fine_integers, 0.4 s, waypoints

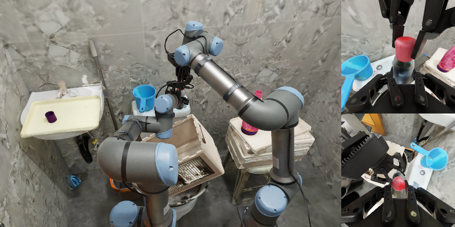R 557 4 1035, -8 19 -98, 94 34 -1, 37. L 558 7 950, 77 -36 -53, -43 -90 0, 51. Camera -443 165 1761, 73 -8 -67, -11 -99 0
55716,433,103451,-17009,-24319,-1635,3673,55772,731,94972,25141,-5667,13980,5136

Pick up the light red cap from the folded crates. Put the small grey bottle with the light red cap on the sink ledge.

55700,422,103464,-17012,-24319,-1626,0,55794,738,95016,25127,-5667,14001,1167
